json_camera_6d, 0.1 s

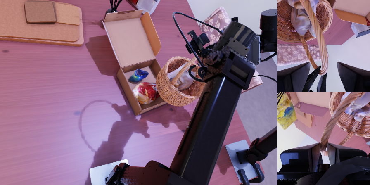R 227 -138 659, -95 6 31, 14 96 23, 14. L 187 -110 626, 6 -26 96, -55 -81 -19, 51. Camera 743, 36 -41 -84
{"right": {"position": [0.227, -0.138, 0.659], "rotation": [0.287, -0.258, 0.922, 0.136, 0.964, 0.227], "gripper": 0.014}, "left": {"position": [0.187, -0.110, 0.626], "rotation": [-0.833, 0.518, 0.193, -0.550, -0.814, -0.188], "gripper": 0.051}}

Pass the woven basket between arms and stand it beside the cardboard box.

{"right": {"position": [0.228, -0.138, 0.654], "rotation": [0.268, -0.269, 0.925, 0.133, 0.961, 0.241], "gripper": 0.000}, "left": {"position": [0.189, -0.115, 0.634], "rotation": [-0.831, 0.518, 0.204, -0.553, -0.810, -0.196], "gripper": 0.050}}
